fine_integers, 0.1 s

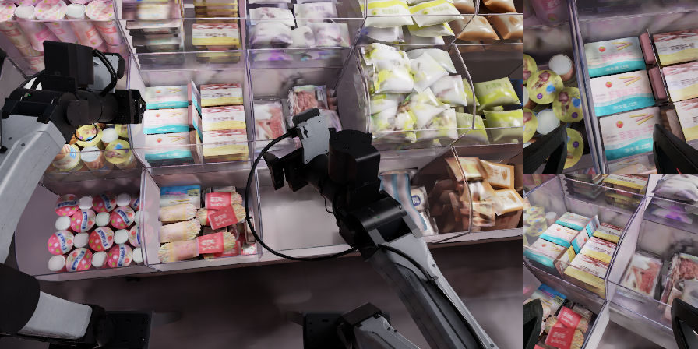R 345 -109 450, 74 47 -48, 53 -85 -1, 98. L 458 236 401, 61 -12 -78, -6 -99 10, 68. Camera 58 -25 971, 39 -6 -92, 0 -100 7
34473,-10941,44998,-23867,-6778,-14147,9766,45778,23601,40103,28635,-447,9886,6794

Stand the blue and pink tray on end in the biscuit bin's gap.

34468,-10942,44995,-23869,-6776,-14143,9774,38828,26643,43597,26356,-4021,11290,6858
